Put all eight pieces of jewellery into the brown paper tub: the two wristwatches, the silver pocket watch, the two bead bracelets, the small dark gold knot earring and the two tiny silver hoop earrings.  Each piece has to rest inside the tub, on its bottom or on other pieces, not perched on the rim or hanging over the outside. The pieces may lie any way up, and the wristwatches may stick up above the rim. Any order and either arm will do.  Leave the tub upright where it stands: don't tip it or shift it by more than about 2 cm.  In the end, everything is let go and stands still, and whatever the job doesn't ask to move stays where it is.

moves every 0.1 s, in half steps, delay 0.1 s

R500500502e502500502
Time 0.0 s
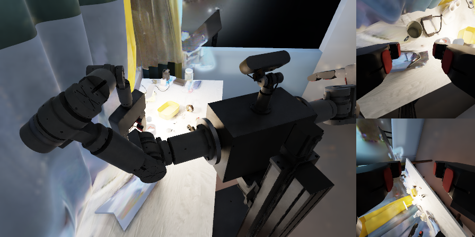C541 R677642475473562574521579442106e745629400 L448685431491595530553479582106e455558333

R507498513500498498500e503502510
R509496525500496498500e506504521
R510496539500494498500e509506533
R509498551500490498500e511510545
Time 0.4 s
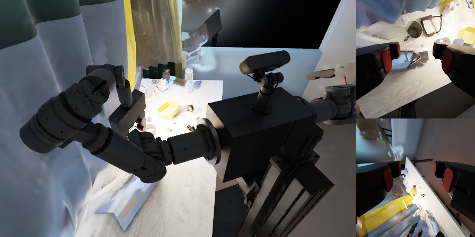C541 R677642478470562573523578442106e746629404 L448685431491595530553479582106e455558333

R510504561498488496500e510512555
R510512573499486494500e511514566
R507520583499484492500e508522573
R502530593499482492500e503526583
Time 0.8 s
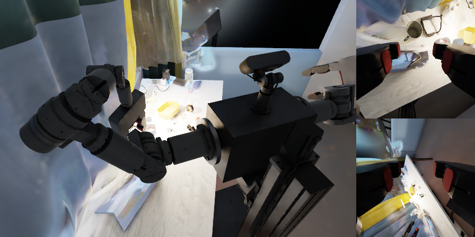C541 R678643492465564569531577444106e748632416 L448685431491595530553479582106e455558333

R498544598499480490500e499532588
R491560604497478486500e492534592
R481572607498476482500e484538597
R469594603498474480500e472548594
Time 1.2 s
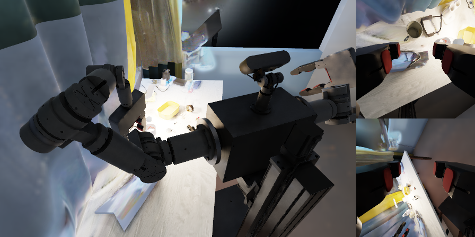C541 R676654513460569561547572449106e747639435 L448685431491595530553479582106e455558333

R457598600503468476500e464556597
R442612590503464474500e454562594
R429616581505464474500e442564588
R410622569507460473500e431570583
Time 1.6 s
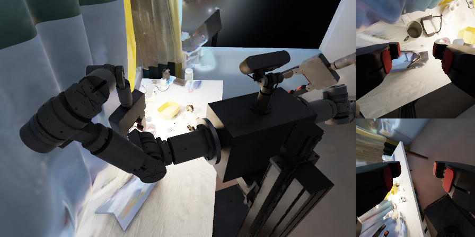C541 R662679535458575551571562467106e737653457 L448685431491595530553479582106e455558333

R396620555509456471500e422570574
R383612542513452473500e415570563
R369606526517450474500e406574550
R364592514521452476500e403570538
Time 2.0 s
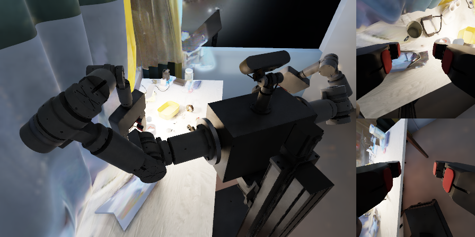C541 R640701543457579544587549496106e722666470 L448685431491595530553479582106e455558333

R347580498522448478500e396570529
R343564485526448481500e394564517
R340546475528450485500e395560507
R341530465529452489500e398552497
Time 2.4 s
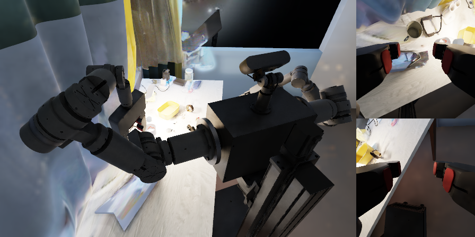C541 R607717540453578540587533537106e700680475 L448685431491595530553479582106e455558333

R344512455529454491500e403546490
R356496453529460493500e407536488
R365484450528464497500e414532481
R382476451526468499500e428526478
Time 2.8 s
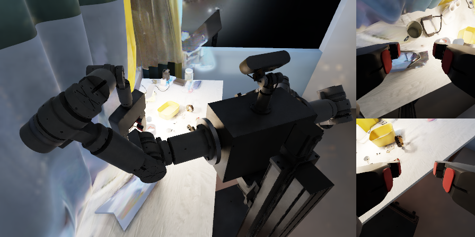C541 R574718530444573539571518569106e680689474 L448685431491595530553479582106e455558333

R396472453526472499500e434520479
R414468459522478500500e446514480
R435472467518482502500e458510483
R456478477514488501500e471508487
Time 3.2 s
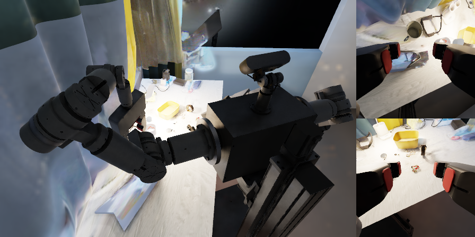C541 R552713519435566539555505583106e666693470 L448685431491595530553479582106e455558333

R479486492508494501500e483502494
R494496501e492500499
R503500506
R505502507
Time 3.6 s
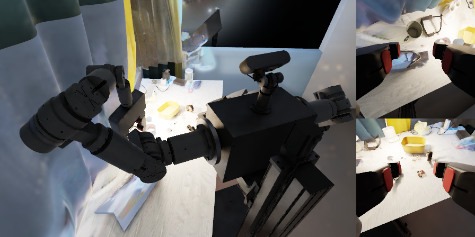C541 R547710515433563538551502586106e663694468 L448685431491595530553479582106e455558333

R507502507
R507500507
R505500507
R504502504
R504502502
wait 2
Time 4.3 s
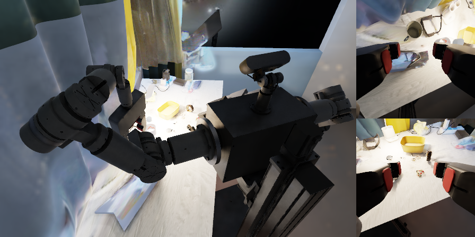C541 R548710516433563539551501586106e664694467 L448685431491595530553479582106e455558333

hold
R500504502502496500500
R499508506502492502500
R501518512503484508500e594494506
R502526516507478513500e633488502
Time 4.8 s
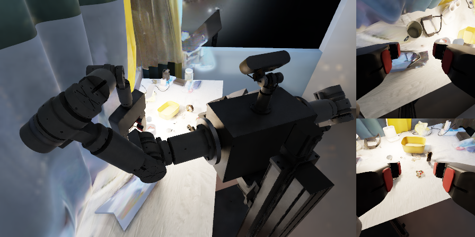C541 R547711517428560535545501589106e674691469 L448685431491595530553479582106e455558333

R502532520506470517500
R505540525506466519500
R511538531506466521500
R514540538504466523500e566228622
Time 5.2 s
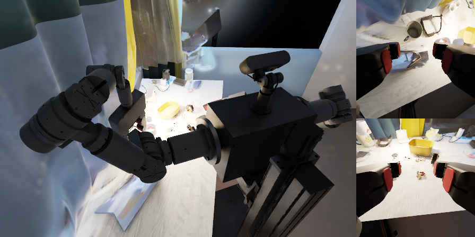C541 R546719519417551522526501597106e700677476 L448685431491595530553479582106e455558333

R519532548503474528500e509318585
R536532562502478536500e483408550
R537530546504484541500e479504512
R524524517504488541500e473570485
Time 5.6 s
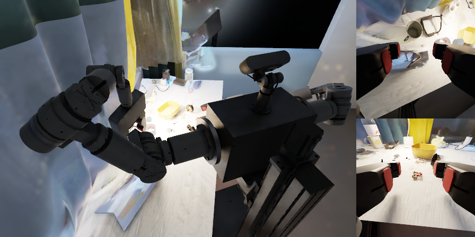C541 R546724527407535511512500599106e704653489 L448685431491595530553479582106e455558333

R508514499504496535500
R503522494501500528500
R498508498500500522500
R498506498501500514500e470550479
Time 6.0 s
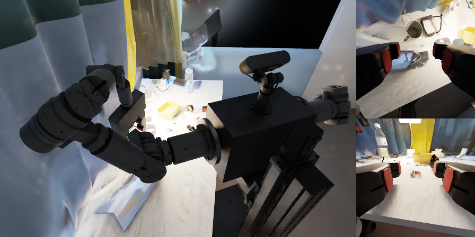C541 R549729528401512508508500600106e698668486 L448685431491595530553479582106e455558333

R498502496501498506500e486532482
R498504496
hold
hold
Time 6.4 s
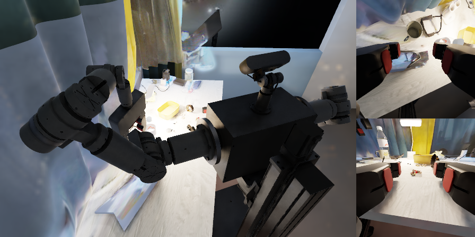C541 R549730527401508507507500600106e694673483 L448685431491595530553479582106e455558333

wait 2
R492504499498500500468
R486506501500500500468
R472514499500500500514
R460522500e461534488
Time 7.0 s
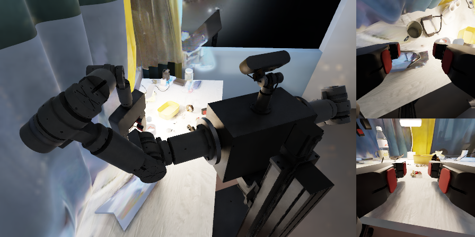C541 R545730528401507507507500600078e691675483 L448685431491595530553479582106e455558333

R468520499e468534483
R484520496500500500514
R494514497
R498512498
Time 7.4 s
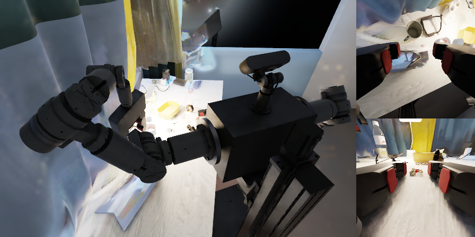C541 R541734527401508507507500600068e686679481 L448685431491595530553479582106e455558333

R500510500500500500517
R500508502
R500506500500500500506e495512489
Re499510490
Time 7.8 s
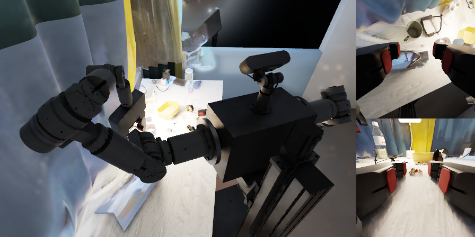C541 R541735528400506507507501600077e685680481 L448685431491595530553479582106e455558333

R500504498
R500504500500500500514
hold
R500504500500500500507
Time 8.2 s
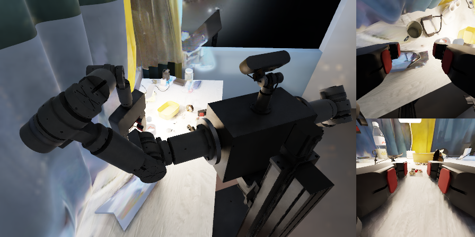C541 R540735528400506507507500600073e684682479 L448685431491595530553479582106e455558333

hold
hold
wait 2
R500494500
R500484500
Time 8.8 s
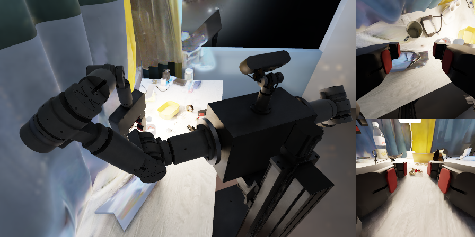C541 R540735528400506507507500600074e684682479 L448685431491595530553479582106e455558333

R497490494
R493498491
R493504493
R498506498e499514488
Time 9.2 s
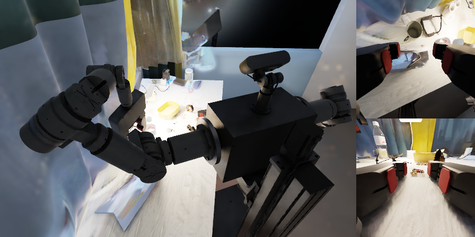C541 R540734526400507507507501600074e686682479 L448685431491595530553479582106e455558333

R500506500e497516486
R498506498
R498504498
hold
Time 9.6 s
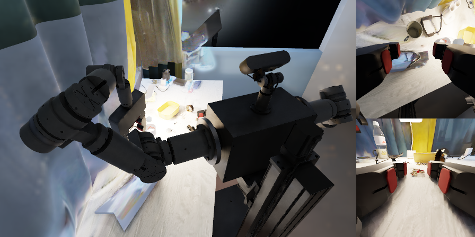C541 R540735526400506507507500600074e686683478 L448685431491595530553479582106e455558333

R500500500500500500460
R500500500500500500460
R500502500500500500469
R500500500500500500484
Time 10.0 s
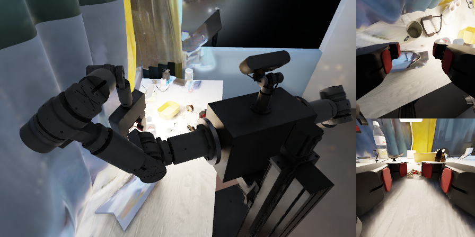C541 R539735526400506507507501600022e685683478 L448685431491595530553479582106e455558333

R502500502500500500486
R500500500500500500487
R500500500500500500487
R500494500
R500488500
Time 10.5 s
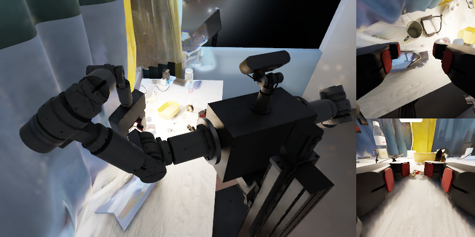C541 R539735526400506507507501600024e686683478 L448685431491595530553479582106e455558333

R500472502
R500456502500500498490
R495456506499500490490
R489460507500500482490e547458515
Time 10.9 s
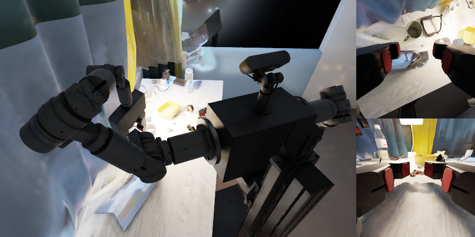C541 R539728525401510507507502600023e692678480 L448685431491595530553479582106e455558333

R487464511501500476490e538448524
R485472510499500474490
R484472514499502474490
R483472512499502474490
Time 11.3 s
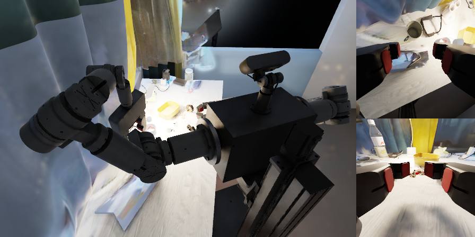C541 R536722527404526506507502600023e697667486 L448685431491595530553479582106e455558333

R485474510500500478490
R488476515502500482490
R493488507501500490490
R498492504
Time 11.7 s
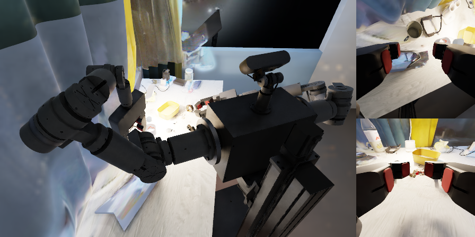C541 R533718529408540507508501600023e695651495 L448685431491595530553479582106e455558333

hold
hold
hold
R488500503498504500490
R479500508496506498490
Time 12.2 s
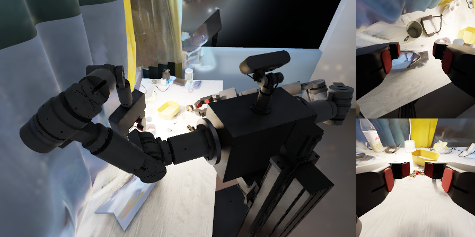C541 R532718529409541508508501600023e692649496 L448685431491595530553479582106e455558333

R456504515492514495490
R433502521491522493490
R417502525492528497490
R446498514495514493490
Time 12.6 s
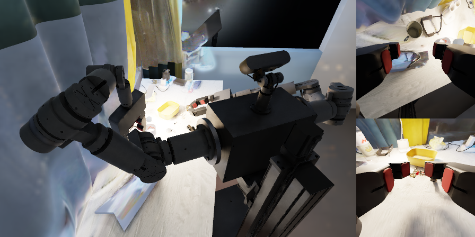C541 R522719533412544516521506598022e685651497 L448685431491595530553479582106e455558333

R444498516491516491490
R422502530483526488490
R401510520479532488490e363530488
R404506516483530492491e362532473
